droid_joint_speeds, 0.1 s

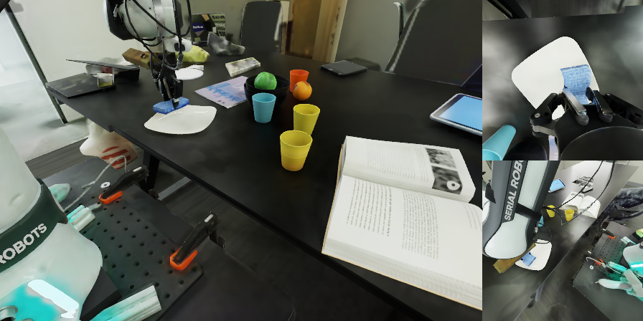R joints 6 48 36 -104 -40 137 65, 490 402 54, 0 0 -100, 2 100 0, 47. Camera 53 -309 395, 60 54 -59, 66 -75 0

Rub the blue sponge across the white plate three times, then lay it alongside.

[0.07, 0.05, -0.01, 0.09, 0.01, -0.05, 0.01, 0.92]
